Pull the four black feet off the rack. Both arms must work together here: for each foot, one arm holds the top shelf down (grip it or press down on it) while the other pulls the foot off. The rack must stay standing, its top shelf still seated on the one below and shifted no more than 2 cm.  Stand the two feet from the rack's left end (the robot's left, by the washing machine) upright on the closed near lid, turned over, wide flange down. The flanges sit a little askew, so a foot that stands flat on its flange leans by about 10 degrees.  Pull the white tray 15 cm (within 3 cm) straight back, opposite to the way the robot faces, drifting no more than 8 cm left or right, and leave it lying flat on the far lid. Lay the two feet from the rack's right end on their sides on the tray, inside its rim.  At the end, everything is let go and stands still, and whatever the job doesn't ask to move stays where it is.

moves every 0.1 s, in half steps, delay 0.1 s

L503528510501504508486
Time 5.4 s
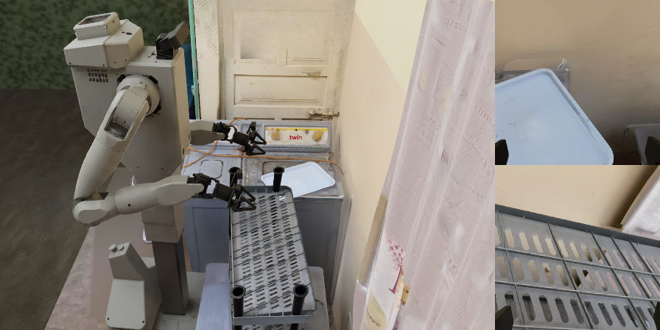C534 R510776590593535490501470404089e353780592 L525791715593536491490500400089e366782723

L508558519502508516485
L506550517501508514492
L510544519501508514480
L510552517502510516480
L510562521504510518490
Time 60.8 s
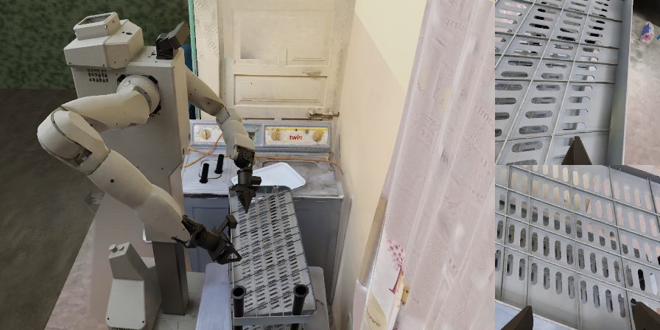C534 R494769518570567523538492408064e378655510 L501778579503556417408469476000e478766729

R503490488505504493500 L525494435501506488500
R502492480505506493500 L518508426505508487500
R503492492505502493500 L500500444501508492500
R505490493505502493500 L496504444501508490500
R505490489505504493500 L505512437501508488500e530464443
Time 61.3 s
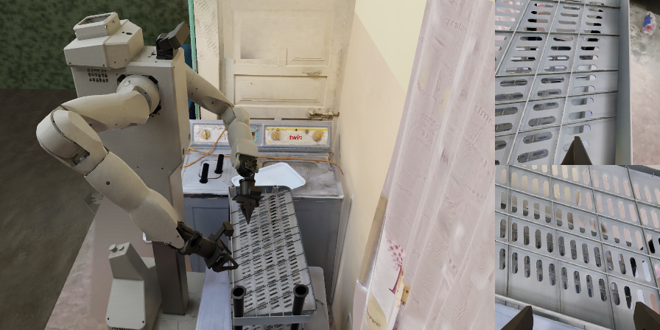C534 R492770511572566521534493406064e378655510 L503779564502557418405476482000e487759716

R502492480505506493500 L515522428504508483500e533458430
R505490491505502493500 L511498447501506488500
R505490491505502493500 L510492443499506486500
R505492485507504493500 L503512435500508484500
R504494477507506493500 L511528434504508481500
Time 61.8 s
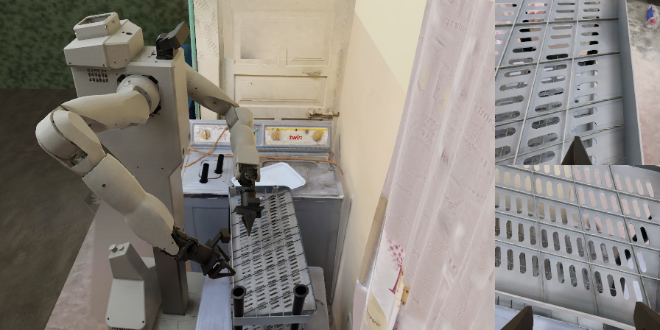C534 R490771504574565518529494404064e377655510 L505783551503558419402487487000e491753703

R503496470507508491500 L501522434502508484500
R502494466507510489500 L501522436500508484500
R500498462507510489500 L503530455499504490500
R502500462509510489500 L503544474
R510496485507506491500 L503530492
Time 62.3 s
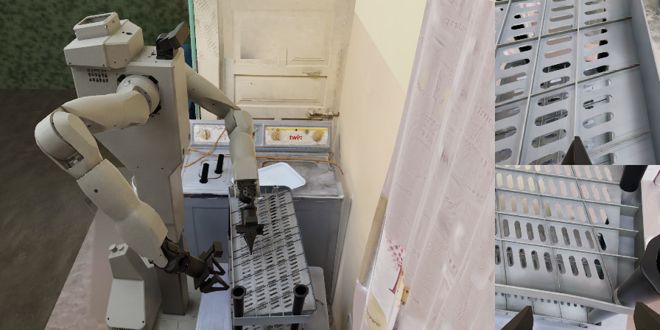C534 R486771490577562512519495402064e376656510 L506790537505559419400498492000e490749689

R511496491507504491500 L500526504
R511496491507504489500 L501516508
R510498483507506489500 L501514508
R510498495505504493500 L503510506e490514505
R515494505505502491500 L501512506e488516505
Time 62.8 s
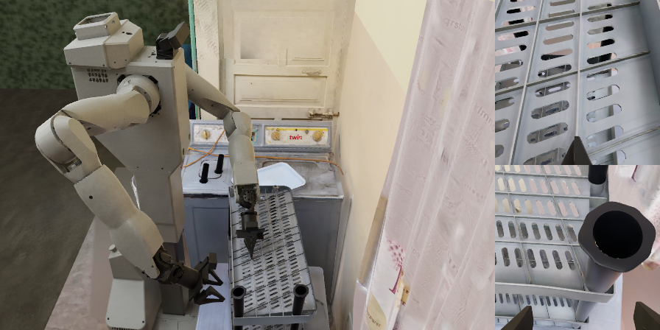C534 R484773481580560508512497401064e376658510 L506795538505559420400498492000e489751689

R514494503505502491500 L497514506
R514496503507500491500 L499514508
R512498503505500493500 L499514508
R515496505505502491500 L497516510
R515494506505502491500 L497518510
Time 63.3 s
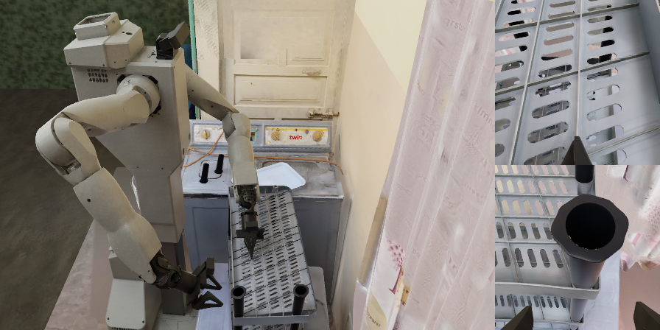C534 R483773478581558506509498400064e376660509 L506795538505558419400498492000e488752690

R515496505505502493500 L497520510
R517494508505500493500 L497520510
R518494516505498493500 L499520510
R516496520503498494500 L499520510
R516496520503498494500 L497520510
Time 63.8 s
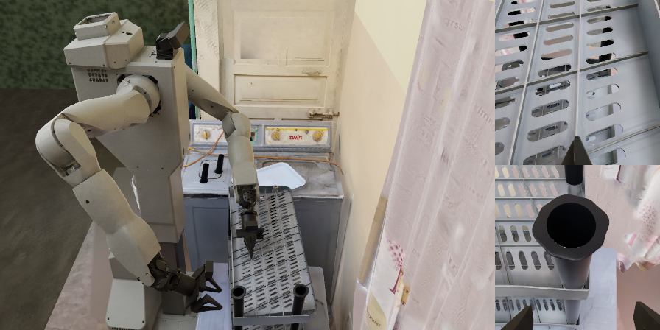C534 R483773475582557505506499400064e376660509 L506795538505557418400498492000e488753690

R516494520503498494500 L499520510
R514496517 L499520510
R507498511 L499518510
R504498504 L499518508
L499516508
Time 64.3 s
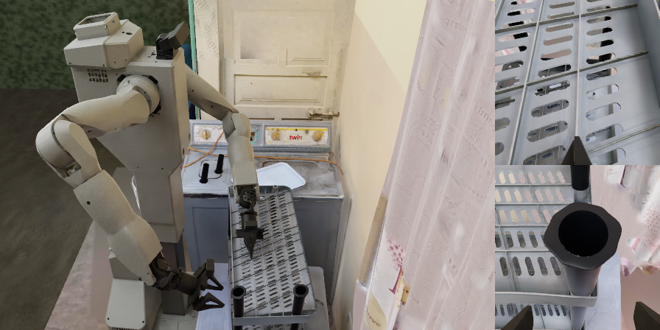C534 R484773477583555506507500400064e376662509 L506795538505557418400498492000e488753690

L499516508
L499516508
L499516508
L499516508
L499516508
L499516508
L499516508
L499516508
L499516508
R518518500500500502492 L499516508
R538534500500500502492 L499518510
R549546503500500500489 L499518510
R543548506500498502494 L499520510
R530538503500500504494 L499520512
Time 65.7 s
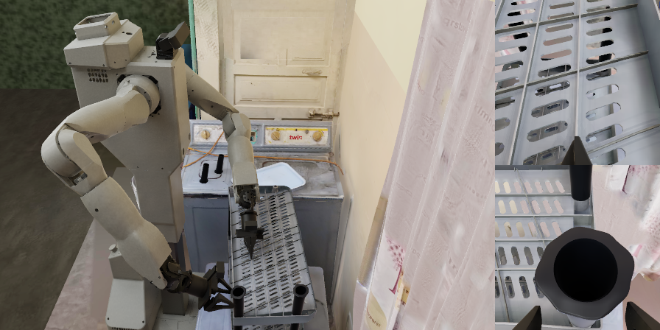C534 R493777478584554506507500400051e379668507 L506795538506557418400499492000e488753690

R522528500 L499520512
R514518499500500500495 L499522512
R508514495 L499522512
R504510496500500502494 L499524512
R502508498 L499524514
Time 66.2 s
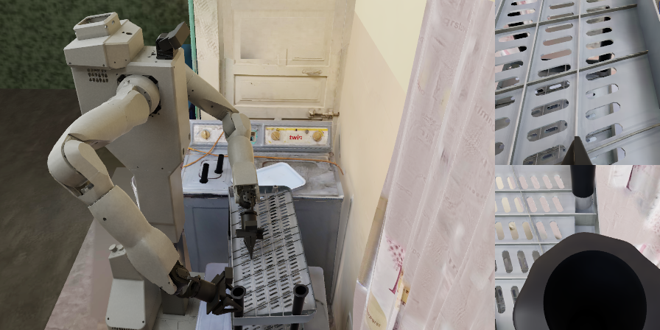C534 R498782479584554507507501400043e382675506 L506795538506556418400499492000e488753691

R498504496498500502489 L499524514
R496502496498500502491 L499524512
R496498498500500502485 L499524512
R496496498500498502488 L499524512
R498494500500498500469 L499524512e490512505
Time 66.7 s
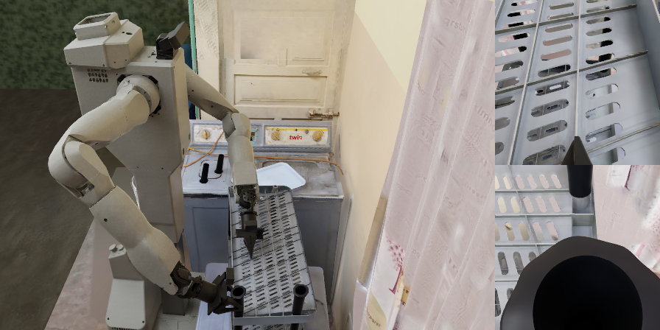C534 R498782478584554506507500400031e382675505 L506795539505556417400499492000e488753691

R500492500500500500470 L499524512e490512505
R504488500500500502470 L499524512
R506484499 L499524512506500501500
R508480501 L499524512506500501500
R510478501 L499524512506500501500
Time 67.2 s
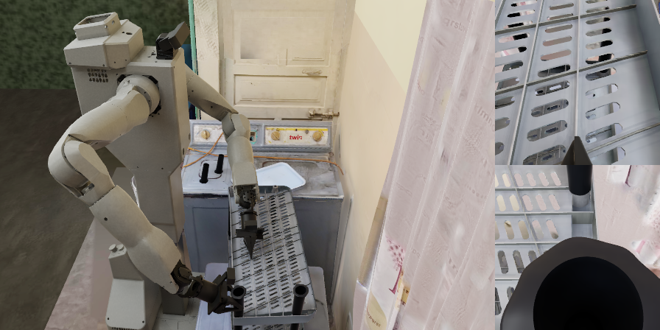C534 R498782478582556506506501400031e382675505 L506795539505556417400499493000e487754691

R512474501 L499524512506500501500
R514470501 L499524512506500501500
R516466500 L499524512506500501500
R516462500499498494490 L499524512506500499500
R516458500499498492490 L499524512506500499500
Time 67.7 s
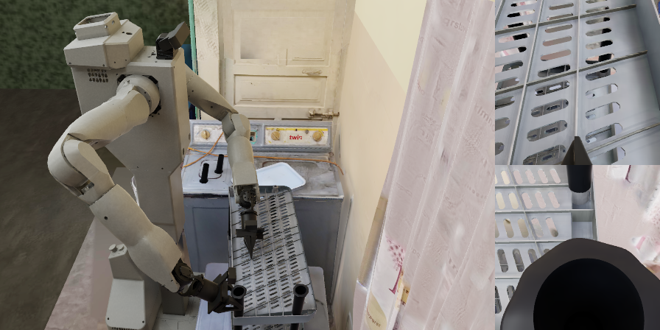C534 R498782478581558505506501400031e382674506 L506795539505556417400499493000e487754691

R516454498499496492490 L499524512506498501500
R518442498499496492490 L499524510506498501500
R518434498499498492490 L499526510506498501500
R520434498499498490490 L499526510506498501500
R522436498499496490490 L501526510506498501500
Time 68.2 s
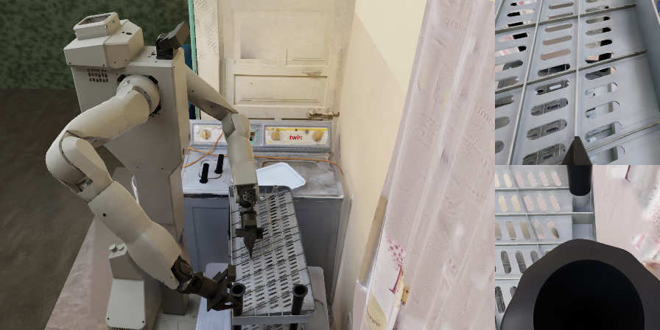C534 R499777478582558506507501400031e381672506 L505795539505556417400499493000e487754691

R504474496 L501524510506498501500
R490494499 L501524510506498499500
R494488501 L501524510506500499500
R496482496 L501524510506498501500
R495484494 L503524510506498499500
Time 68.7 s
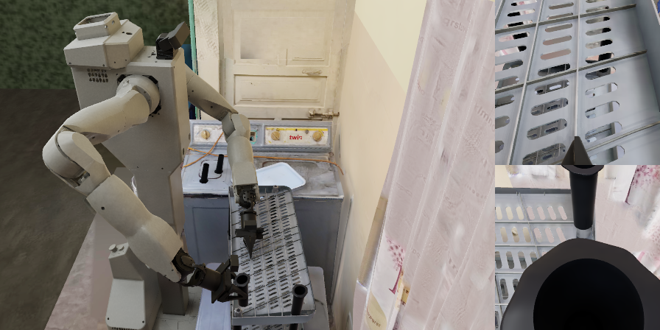C534 R501770479583555507508501400031e380669507 L505795539505556417400499493000e487754691

R498488496 L501524510506500501500
R498494498 L501524510506498501500
R498496498 L503524510506498499500
R498498496 L503524510506498499500
R498498496 L503524510506498499500
R498498496 L501524510506498501500
R498498496 L501524510506498499500
L501524510506498499500
L501524510506498499500
L501524510506498501500
L501524510506498501500
L501524510506498499500
L501524510506498499500
R505498532494492497490 L502508502506498501500
R510496561489484495490 L501490494506498501500
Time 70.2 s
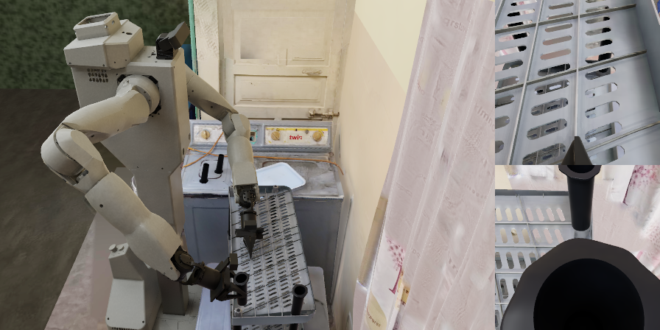C534 R501768478583555507508500400031e379667507 L505795539505556417400499493000e487754691

R511498571489480495490 L503482488
R513498569489480495490 L501462494
R511500569487480495490 L502442500
R509498571487480495490 L504424504
R505500552492486497490 L508432495492500497500
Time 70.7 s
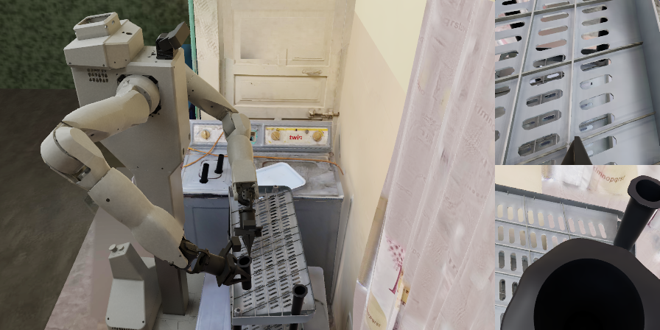C534 R504766495584553516525489404031e379666507 L504794541504562421400497493000e488753692

R507500548492486497490 L509432513491500495500
R508500555487482495490 L506434538493498495500
R512498573487478495490 L508432553492498497500
R506502556494486497490 L512446535492498497500
R507504550494488497490 L510450535494498497500
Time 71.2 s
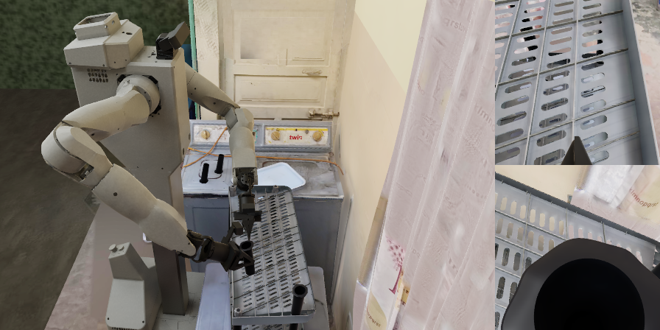C534 R506765509582552524539479410031e380665507 L505783549506560420400500493000e491752701

R510502557489482495490 L507446546494496497500
R512502575487478495490 L500432554490498497500
R508504561494484497490 L510448541492498497500
R506506558494486499490 L511458545494496497500e517482548
R508504561490482497490 L509452551494496497500e518478556
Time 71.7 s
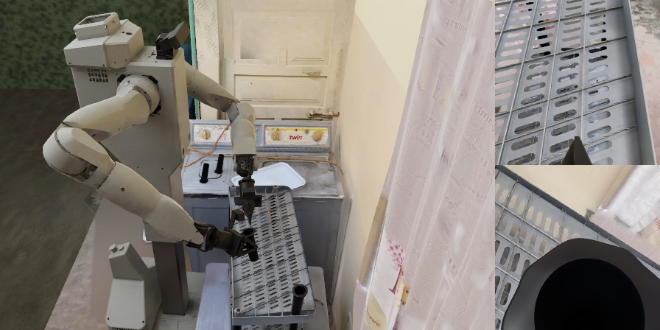C534 R508765522580551530550470419031e381666507 L506777562509559420401502490000e493752714

R510502573487480495490 L500438556492500497500
R508504557494486497490 L514444539491498495500
R506508556492486499490 L515452543494496497500
R506506562488482499490 L510454553496494496500
R510500575488478497490 L502442560492496497500e511472567
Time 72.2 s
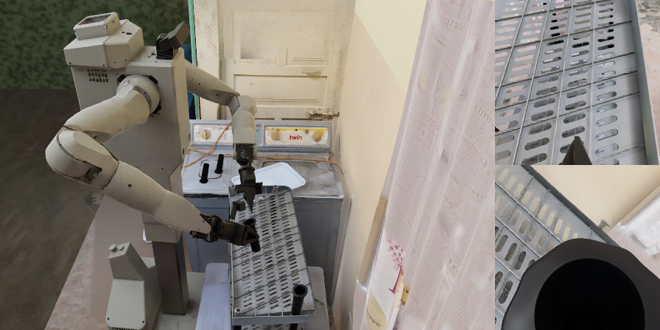C534 R510765535576554536560461430031e383669506 L506771576511559420401503488000e495749728

R506504560494484497490 L511456543492496497500e515468551
R506508556494486499490 L513462547494496497500
R507506564490482499490 L518450552493494493500
R510502575488478497490 L504444560491496495500
R504502562494484497490 L509458545494496497500
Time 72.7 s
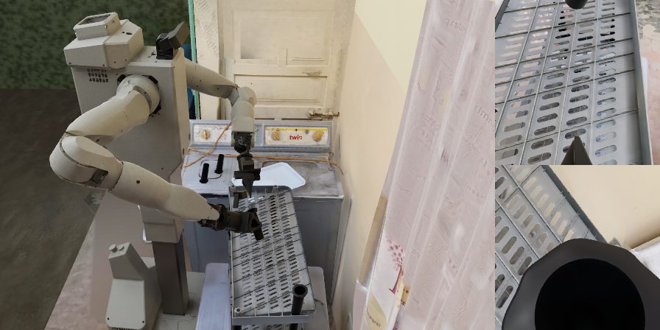C534 R512764549571556542569453445031e385673505 L505766590514557419401504486000e495745742

R504506558494486499490 L515460547494496497500e503468552
R505508566488482499490 L512460553494496497500e500464560
R510504577488480497490 L506450562492496497500
R505502564494484499490 L517456545493494495500
R504504560494484499490 L513462545494494497500
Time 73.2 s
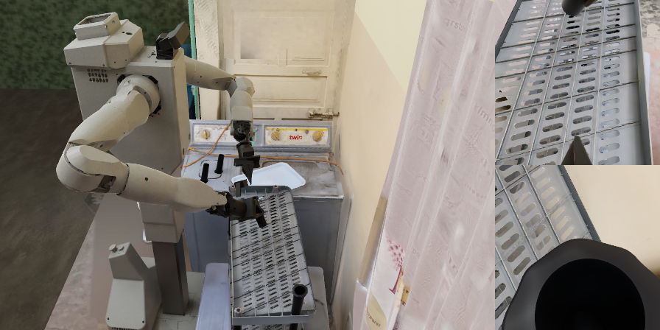C534 R514764565566559547575447461031e389680504 L507762606517557420402505482000e492740758

R507504566488482499490 L507460552494496497500
R510500577488480497490 L505456564492496497500e481466570
R503500566494484499490 L513466549494494497500
R504500562494486499490 L515468549496494496500
R507502566488482499490 L509462551493496495500
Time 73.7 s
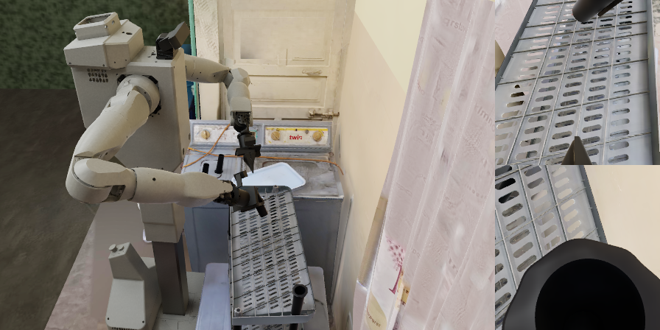C534 R514766579559564549580445477031e393690504 L508760620521557421403505478000e487734772

R515498581488478497490 L507458564491496495500
R507498568496484496490 L513466547494494497500
R507498566494486497490 L515468545496494496500
R507500566486484499490 L509466549494496497500
R513496583486480497490 L506464562494494497500
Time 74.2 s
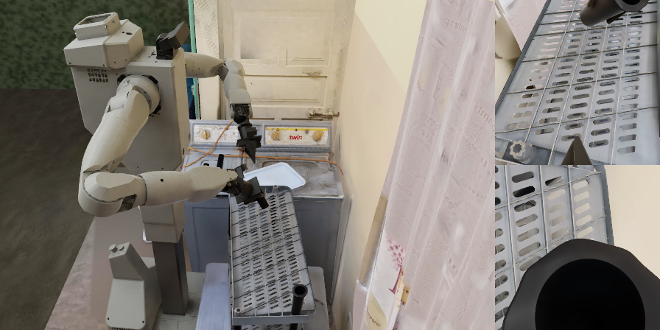C534 R515767591552571549582443495031e400703505 L509757634524557421403506475000e480729784

R509492567496484496490e532576519 L515472543495494494500
R508494561494486499490e533574523 L512472539494496497500
R501508566486484501490 L507468544492496497500
R499512591486480503490 L510470561493494495500
R507494570496486498490 L512476541495494494500
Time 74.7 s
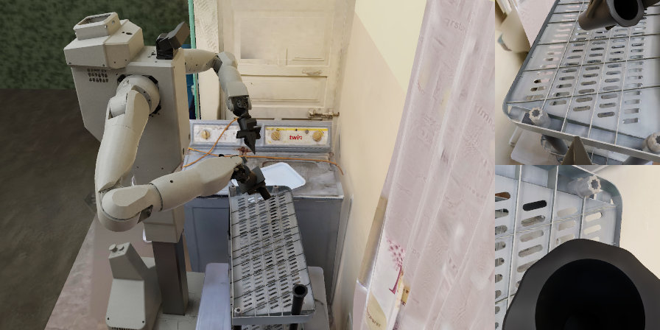C534 R516768606544577546582445515031e409720510 L510755648527556422405505471000e471723796

R512486561493486495490 L510474535496496496500
R510498559484484498490 L508470541494496497500
R509498582484480500490 L510470553493494495500e448476542
R512496593488478497490 L515476563495492494500e442474542
R513496585486480497490 L510482557496494496500
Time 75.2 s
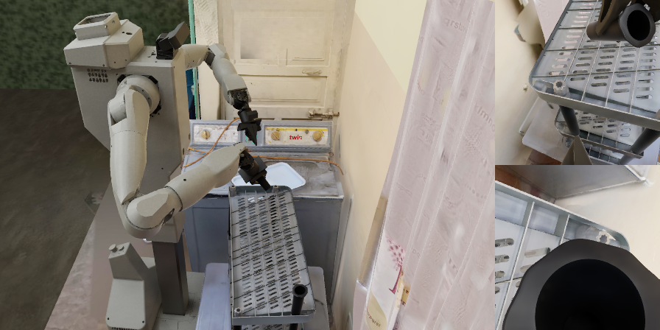C534 R517769622536583542579449534031e424733519 L513753662532556423406506466000e460716806

R513498581486480497490 L506482554496496498500
R515504583485480495490 L512476553495494494500
R515508583485478495490e571542563 L514474553495494494500
R511510581487478495490e567538563 L511478549497496494500
R511516583489476495490 L513478547497496494500
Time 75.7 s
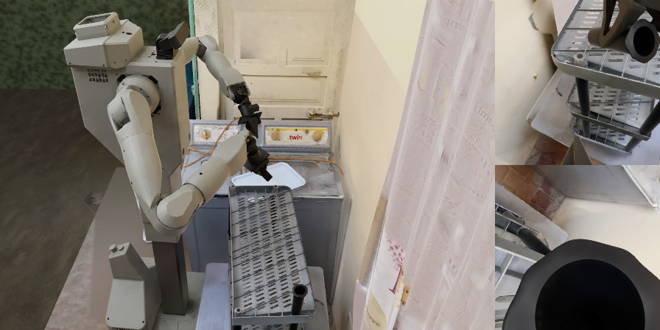C534 R518772639531589534571454554031e442743531 L514754677535556425408505461000e447708815

R508520580487474493490 L513476547495494494500
R512518575487476493490 L513478545495494494500
R512520575489476493490 L511480545495496494500
R514526575489476491490 L510480541496496496500
R511528569489476491490 L512480539498496496500
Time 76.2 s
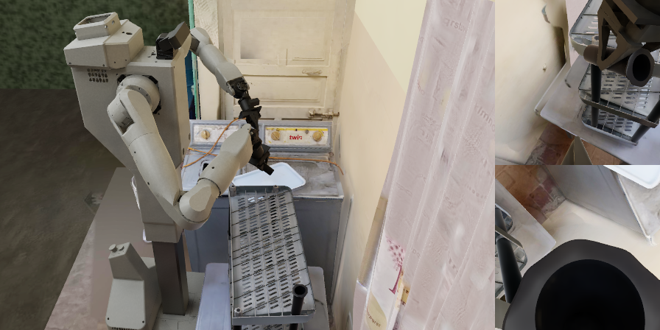C534 R520779656528591530556459572031e455748545 L515754690538556426410505457000e436700820

R509530569491474493490 L514480539497496494500
R509532571491474491490 L514480539495496494500
R511530565491476491490 L512482535495496494500
R509532567493474491490 L512484535495496494500
R511536569493474489490e524520554 L510482533496496496500
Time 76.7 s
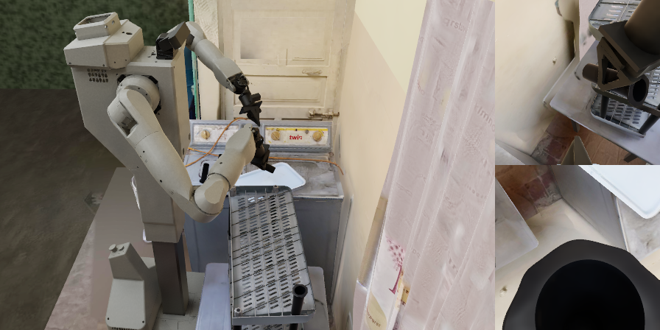C534 R522788671528592527536464586031e464751557 L516754702541556428412505453000e427694822

R512534561495476490490e520518552 L511482531498496496500
R505540566495474492490 L513482529497496494500
R505546564495474490490 L513482527495498494500
R508542557493476491490 L511484525496498496500
R510536559495474490490 L513484525497498494500
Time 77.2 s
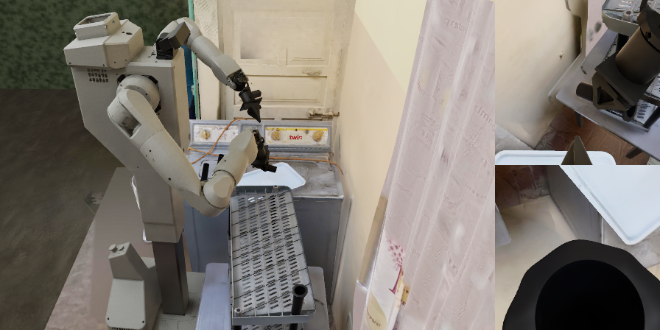C534 R524800684530592527514468594031e468754568 L517754712543557430413505450000e421689823

R514538561497472488490 L510482523497498494500
R512538555497476488490 L510482521495498494500
R506544556495476490490 L512482519495498494500
R506546560495472490490 L512484519497498494500e492478501
R510540555497474490490 L512484515e494478501
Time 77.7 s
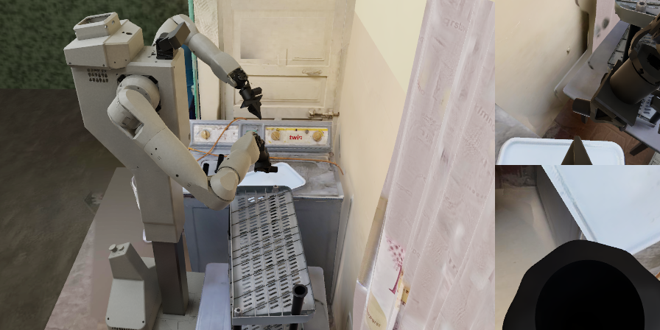C534 R527811696532590529491472596031e473755577 L519754720546557432415505448000e416685824

R508540555499476488490 L508488515496498496500
R510546553497474488490 L504496520
R507546550497474490490 L505488512
R508544553497474490490e497518549 L513478509497498494500
R510546555497474490490e491524553 L513478509497498494500
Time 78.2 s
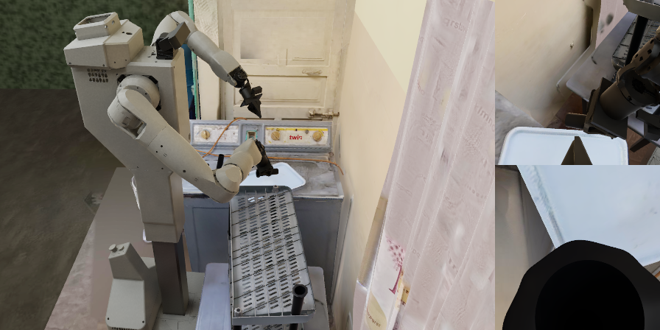C534 R529823707534588534467477592031e476755587 L519756726546558433416504446000e414681824

R503550552499476492490 L513480507495500494500
R491560553499474492490 L513480505495500494500
R499558550497474490490 L511482505497500494500
R507546546497478492490e487522552 L510482501497500494500
R509538547499478492490e481526552 L510482503495500494500
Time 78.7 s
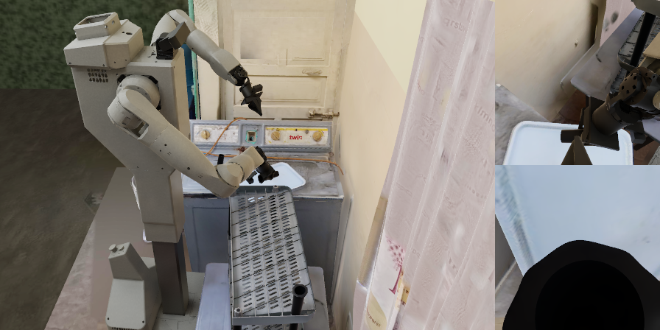C534 R531836717534586539446483583031e476758598 L519756731547558434417504444000e412680824

R503546546501480494490 L512480501495500492500
R487544528498486498490 L512480497495500494500
R492534523e477524533 L512480495497500494500
R502528524e471530533 L509480493497502494500
R498538520500498500490 L509480493495502494500
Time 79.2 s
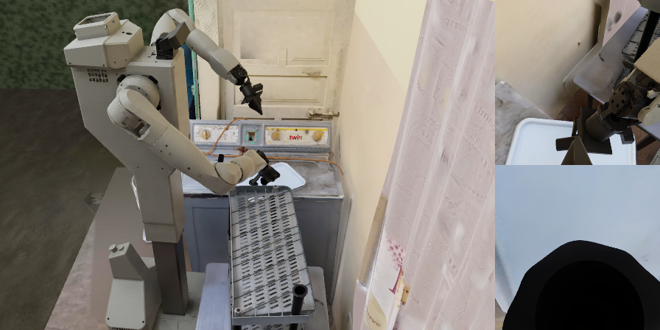C534 R535844723534584543437487576031e473762607 L520756733548558434418504443000e411679824

R482530518 L511480491495502494500
R488520517 L511480489497502492500
R499514514e478518520 L509480487497502492500
R501516514e476520523 L509480487495502494500
R487522511 L509480489495502494500
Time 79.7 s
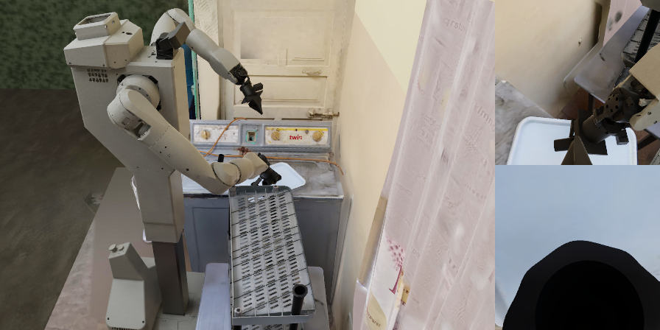C534 R537849725535584543436488576031e470765612 L520756734549558434418504443000e411678824

R479526514 L507486491
R487520513 L505490493
R489522511 L504494496
R489514511 L502496498
R489510511e483514510
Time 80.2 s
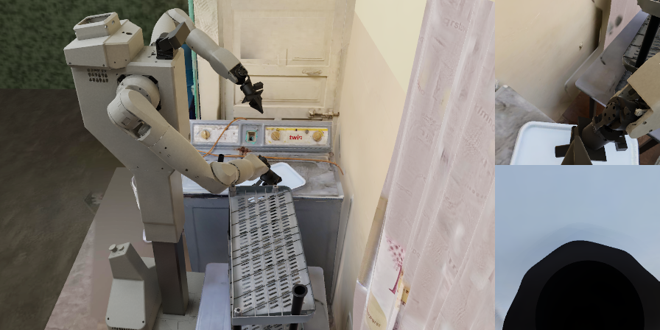C534 R536853726534584542436487576031e468766615 L521754734549556434418505443000e411678824

R489506509e481514508
R483512508502498504520
R479514506500498504520
R484512504500498502519
R490506501
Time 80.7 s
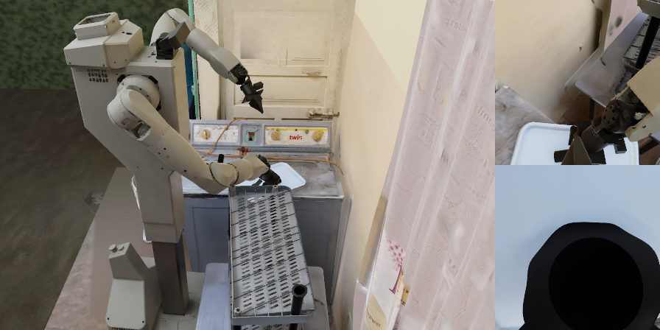C534 R536853728534583544435487575048e466767616 L521754733549556433418505443000e411678824

R494504501
hold
hold
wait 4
R491476487
R483450476 L500500498
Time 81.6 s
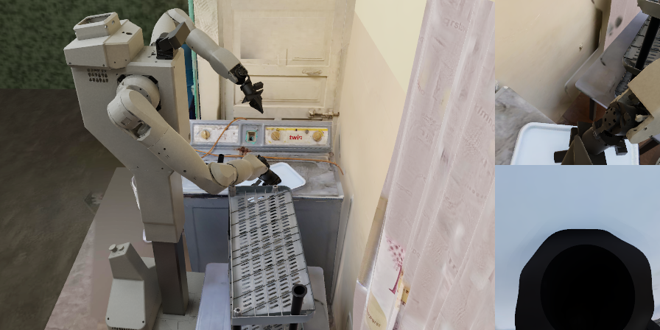C534 R535852728533583544435486575050e466768615 L521754733549556433418505443000e411678824

R484436463498502502505 L502500498
R499436450496504500505 L502500496
R505430451496504500500 L501500494
R509450467
R511450467498504500500 L502500496
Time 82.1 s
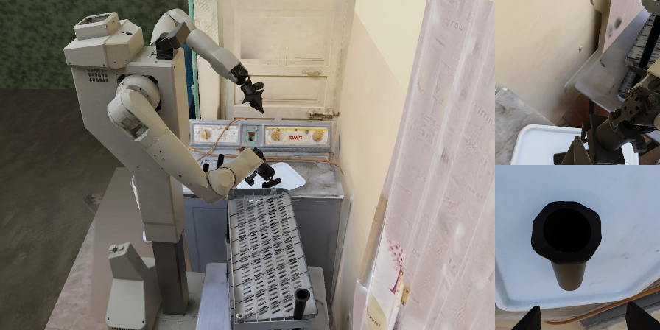C534 R529839722531585543436485576054e465768603 L521754732549555433418505444000e411679824

R508438465496504502500e522476460 L502500496
R506422463496504504500e527470453 L503500494
R519436470 L501502494
R523432471498506500500 L501502492
R513430467498506504500 L503502492
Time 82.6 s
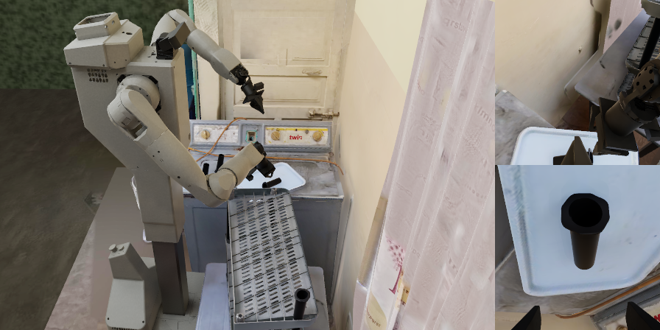C534 R528828714528588539441484579054e467765594 L522754731549555433418505443000e412680824

R502426462499506506500e531460452 L505500489
R507448471e540452460 L503500492
R519440466498504498506 L503500490
R526422459500508500506 L505500487500498500500
R515418454500508502500e525454449 L506500483
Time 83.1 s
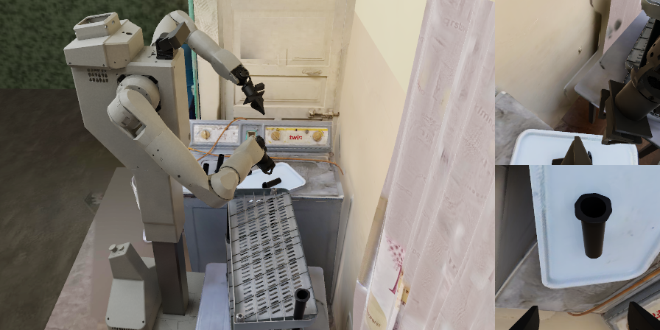C534 R526816706524590537446481582057e471759585 L523754729550555433418505443000e414681824

R510446465498506500500e530452459 L503500486
R516442462500506500500 L503502486
R518430458502510500500 L506500483
R509426451502510504500 L508500477
R512450461500508500500e520452458 L504500481
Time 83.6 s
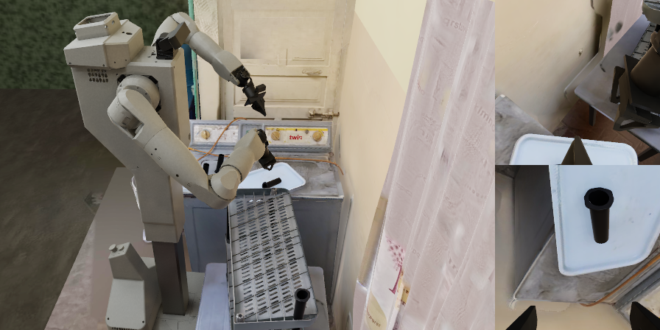C534 R525804696521591536453477585059e474753575 L524753725550555433418505443000e417684824

R514450460502508500500e519448454 L504502479498500500500
R515436452504510502500 L508502477
R518424444506514501500 L509500473
R517450454502510500500 L506500477
R511456455504510500505 L506500477
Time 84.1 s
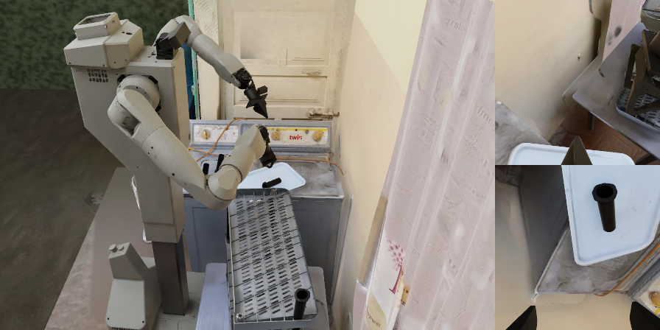C534 R526793685520591537462472588059e474745564 L526753719550554433418505443000e421687823

R505450451508514503505e490466447 L507502475500498500500
R504440441510516503500e483462437 L509500469
R517454448504512500500 L503500474
R519456448506514499500 L505500473498502500500
R509452449510516503500 L511500469
